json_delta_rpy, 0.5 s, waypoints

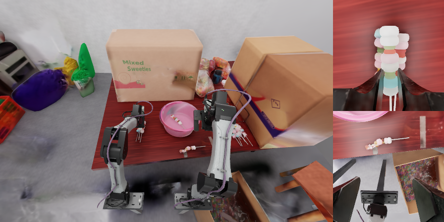R 282 -235 303, 47 1 -88, 0 -100 -2, 87. L 476 157 44, 59 0 -81, 0 -100 0, 21. Camera -104 -23 889, 65 -1 -76, 1 -100 2

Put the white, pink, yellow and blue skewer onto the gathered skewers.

{"right": {"position": {"x": 3.9, "y": 7.8, "z": -39.4}, "rotation": {"roll": 1.3, "pitch": 3.5, "yaw": -12.5}, "grip": 0.62}, "left": {"position": {"x": -2.5, "y": 1.3, "z": 28.2}, "grip": 0.44}}
